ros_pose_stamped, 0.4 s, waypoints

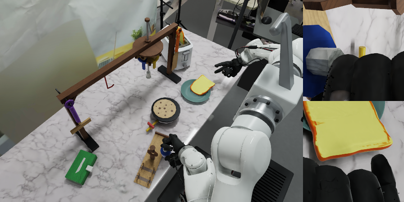R 300 -409 115, 94 30 -17, 17 3 98, 30, tips 16 -133 209, 29 -159 195, 12 -122 113, 25 -126 115, 25 -115 98. L 252 192 82, 33 43 -84, 79 -62 -1, 45, tips -23 137 196, -12 188 199, -8 130 109, -4 126 98, 9 126 85. Camera 41 551 1052, 36 -46 -81, -79 -61 0
right_pose: {position: {x: 0.2997, y: -0.4092, z: 0.1146}, orientation: {x: 0.461, y: 0.611, z: 0.524, w: 0.374}}
right_gripper: {position: 0.0300}
right_thumb: {thumb_x: 0.0157, thumb_y: -0.1334, thumb_z: 0.2093}
right_index: {index_x: 0.0294, index_y: -0.1586, index_z: 0.1952}
right_middle: {middle_x: 0.0124, middle_y: -0.1216, middle_z: 0.1127}
right_ring: {ring_x: 0.0253, ring_y: -0.1258, ring_z: 0.1148}
right_little: {little_x: 0.0251, little_y: -0.1148, little_z: 0.0978}
left_pose: {position: {x: 0.2524, y: 0.1916, z: 0.0820}, orientation: {x: -0.863, y: -0.420, z: -0.250, w: 0.127}}
left_gripper: {position: 0.0452}
left_thumb: {thumb_x: -0.0232, thumb_y: 0.1367, thumb_z: 0.1956}
left_index: {index_x: -0.0123, index_y: 0.1885, index_z: 0.1991}
left_middle: {middle_x: -0.0085, middle_y: 0.1301, middle_z: 0.1091}
left_ring: {ring_x: -0.0039, ring_y: 0.1262, ring_z: 0.0976}
left_little: {little_x: 0.0086, little_y: 0.1258, little_z: 0.0852}

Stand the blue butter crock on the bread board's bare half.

right_pose: {position: {x: 0.2998, y: -0.4093, z: 0.1146}, orientation: {x: 0.461, y: 0.611, z: 0.524, w: 0.374}}
right_gripper: {position: 0.0293}
right_thumb: {thumb_x: 0.0156, thumb_y: -0.1327, thumb_z: 0.2095}
right_index: {index_x: 0.0292, index_y: -0.1589, index_z: 0.1954}
right_middle: {middle_x: 0.0123, middle_y: -0.1217, middle_z: 0.1126}
right_ring: {ring_x: 0.0252, ring_y: -0.1258, ring_z: 0.1147}
left_pose: {position: {x: 0.2940, y: 0.1793, z: 0.0664}, orientation: {x: -0.843, y: -0.419, z: -0.303, w: 0.147}}
left_gripper: {position: 0.0000}
left_thumb: {thumb_x: -0.0233, thumb_y: 0.1367, thumb_z: 0.1956}
left_index: {index_x: -0.0124, index_y: 0.1886, index_z: 0.1992}
left_middle: {middle_x: -0.0085, middle_y: 0.1301, middle_z: 0.1090}
